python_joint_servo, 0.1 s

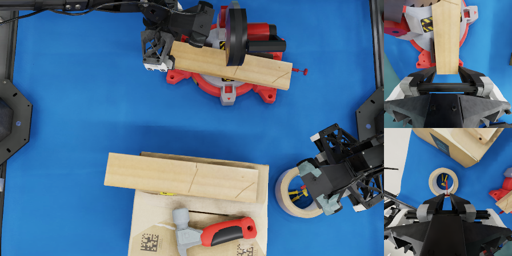R joints 24 -23 53 4 46 2, -112 -257 106, -10 15 -98, 88 48 -2, 13. L joints 27 20 14 -18 43 50, 166 49 58, -6 -27 -96, -98 20 0, 60. Camera -178 7 784, 23 0 -97, 2 -100 1
right.servo_j([0.416, -0.408, 0.923, 0.062, 0.811, 0.033])
right.gripper.move(0.013)
left.servo_j([0.477, 0.348, 0.252, -0.316, 0.754, 0.881])
left.gripper.move(0.060)

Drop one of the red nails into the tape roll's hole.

right.servo_j([0.444, -0.367, 0.903, 0.050, 0.783, 0.044])
right.gripper.move(0.000)
left.servo_j([0.483, 0.347, 0.253, -0.310, 0.752, 0.874])
left.gripper.move(0.045)
